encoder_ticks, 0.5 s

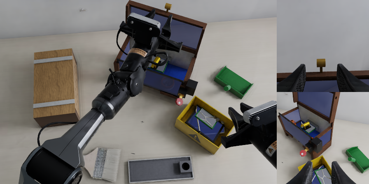R joints 15 45 -35 0 25 0, 260 -236 275, 85 22 -47, 24 -97 -1, 25. L joints -38 127 -105 -31 -15 29, 534 -94 305, 86 -51 -4, -51 -86 -2, 42. Camera 4 33 950, 44 -6 -89, -13 -99 0
2214,2556,1651,2053,2335,2047,25,1621,3496,850,1698,1876,2381,42

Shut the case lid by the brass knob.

2215,2556,1651,2051,2334,2048,26,1614,3555,793,1667,1847,2402,42
